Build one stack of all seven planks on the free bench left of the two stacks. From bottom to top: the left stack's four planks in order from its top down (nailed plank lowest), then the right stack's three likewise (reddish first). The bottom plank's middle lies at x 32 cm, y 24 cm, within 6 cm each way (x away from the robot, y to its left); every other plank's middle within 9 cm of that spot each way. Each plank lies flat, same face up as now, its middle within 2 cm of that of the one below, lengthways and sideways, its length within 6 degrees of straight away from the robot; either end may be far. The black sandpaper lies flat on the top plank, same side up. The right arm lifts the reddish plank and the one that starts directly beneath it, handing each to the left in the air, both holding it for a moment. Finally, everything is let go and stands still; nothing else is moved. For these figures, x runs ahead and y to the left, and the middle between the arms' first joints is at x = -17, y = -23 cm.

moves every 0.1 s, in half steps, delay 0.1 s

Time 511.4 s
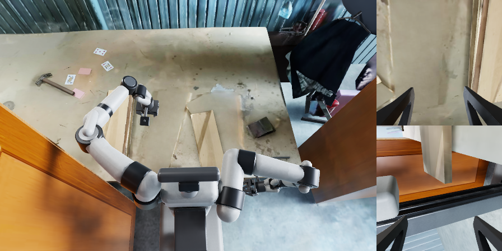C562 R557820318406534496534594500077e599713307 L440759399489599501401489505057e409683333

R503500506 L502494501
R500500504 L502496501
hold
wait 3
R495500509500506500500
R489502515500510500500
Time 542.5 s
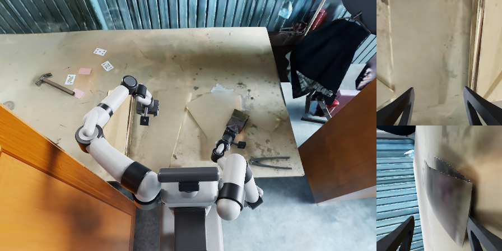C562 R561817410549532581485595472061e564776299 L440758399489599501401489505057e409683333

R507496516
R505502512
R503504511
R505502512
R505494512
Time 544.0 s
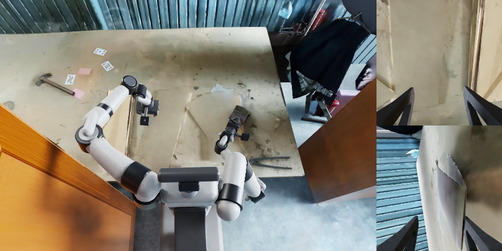C562 R565806419548533582484595472052e568772307 L440758399489599501401489505057e409683333

R522452531e532468537
R520452534
R519454536
R521462535
R526466536
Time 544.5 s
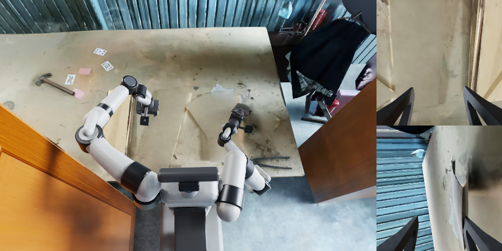C562 R570796427549531582484595473052e573767314 L440758399489599501401489505057e409683333

R523470536
R522472538
R523474536
R521476535
R515492527
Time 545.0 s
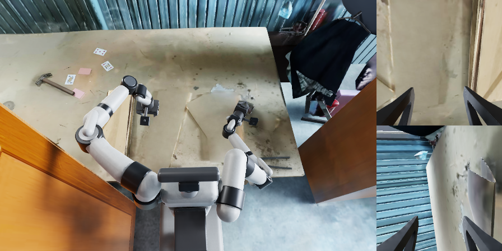C562 R576790435549531582486595473052e574764320 L440758399489599501401489505057e409683333

R510504519
R503512515
R503512515
R505508515
R505504512
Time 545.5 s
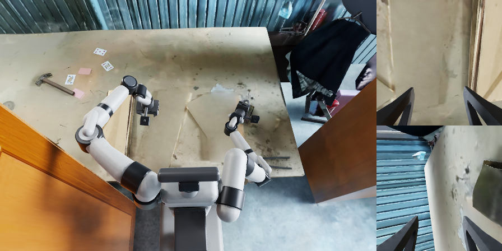C562 R578793438549532581485595471052e573763322 L440758399489599501401489505057e409683333

R502500508
R500496507
R499494506
R500494504
R500494504
R500494504
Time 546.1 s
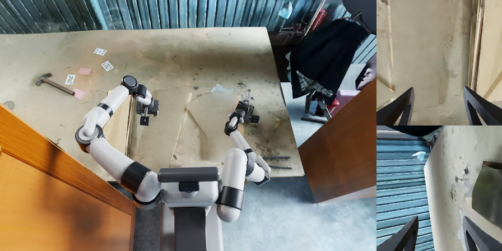C562 R578794439549532581485595472052e572764323 L440758399489599501401489505057e409683333

R500494504
R501496503
hold
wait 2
R487516470500496500500
R475532439500492500500
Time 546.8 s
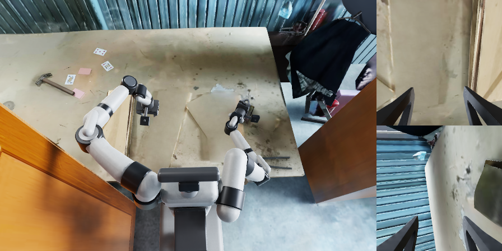C562 R577792439548531582484595474052e572764320 L440758399489599501401489505057e409683333

R464560410497488501509
R467578396496488500509
R479576428497492498507
R491568463
R500556488e465530480
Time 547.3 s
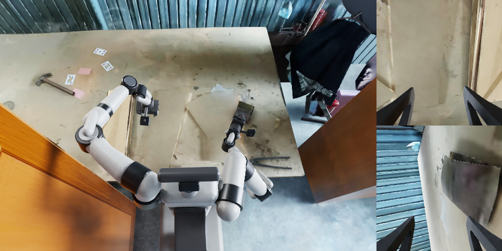C562 R571808422541531585487595471061e573770306 L440758399489599501401489505057e409683333

R496554495e459532483
R496548491
R495532493
R498512496
R498506496
